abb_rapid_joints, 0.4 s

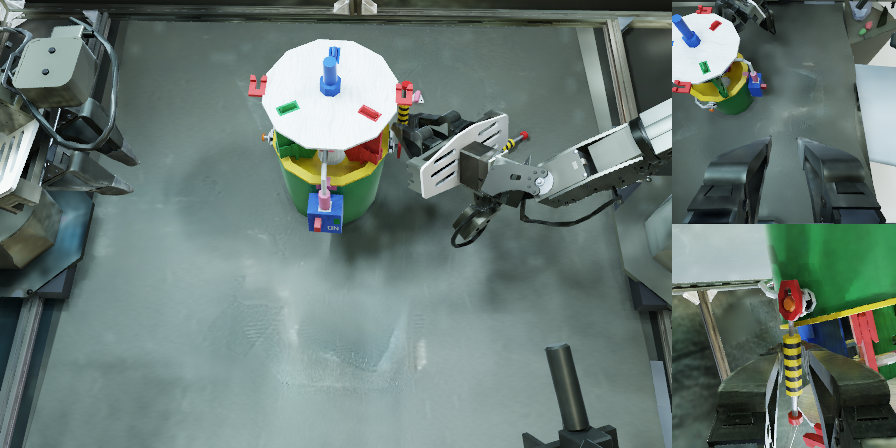R joints 8 -2 47 -96 46 -39, 100 -65 158, 62 65 -44, -64 74 19, 12. L joints -30 -43 30 20 67 -32, -66 218 309, -1 -64 -77, -100 0 1, 24. Camera -374 3 836, 44 2 -90, 3 -100 -1
T_ROB_R: MoveAbsJ [8.3,-2.3,46.7,-96.1,46.2,-39.1], vmax, fine, tool0;
T_ROB_R: g_MoveTo 12.2;
T_ROB_L: MoveAbsJ [-29.8,-42.5,30.5,19.5,66.9,-32.2], vmax, fine, tool0;
T_ROB_L: g_MoveTo 23.9;

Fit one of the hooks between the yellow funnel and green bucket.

T_ROB_R: MoveAbsJ [8.1,-1.5,45.7,-96.0,46.2,-39.3], vmax, fine, tool0;
T_ROB_R: g_MoveTo 0.0;
T_ROB_L: g_MoveTo 24.7;
